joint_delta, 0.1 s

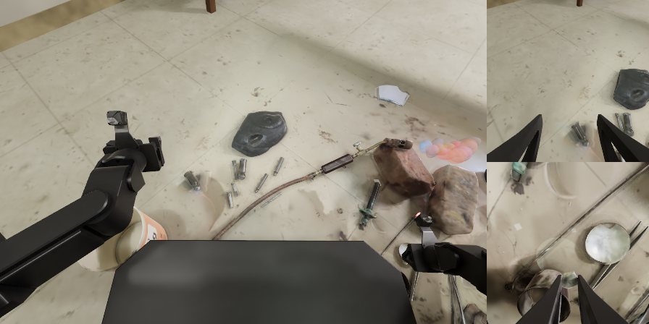R joints 7 59 48 -81 -72 -14 29, 285 -446 84, 11 2 -99, -3 -100 -2, 17. L joints 9 -44 -47 116 41 55 -24, 520 269 329, 86 7 -50, 9 -100 1, 58. Torso joints 329. Base. Camera 219 27 765, 49 1 -87, 1 -100 -1

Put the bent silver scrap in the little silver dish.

R502503504503504505497494 L500500500500500500500501 B500500500
